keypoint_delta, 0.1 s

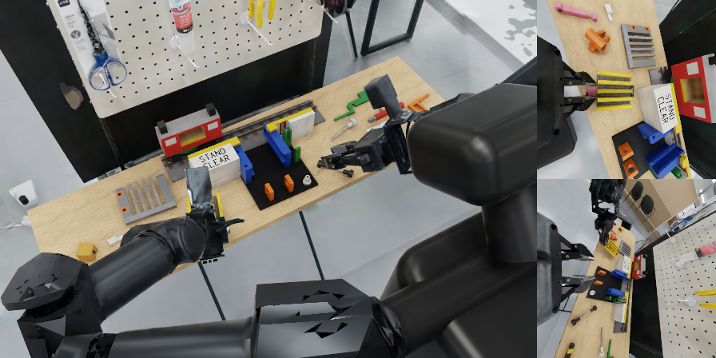R 131 752 565, -72 63 29, 57 29 77, 33. L -132 936 491, -10 88 46, 98 0 21, 20. Camera 1080, 0 83 56, 100 0 0

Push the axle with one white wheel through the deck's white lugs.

R509506532503509486502504499 L527480505486498501525498511
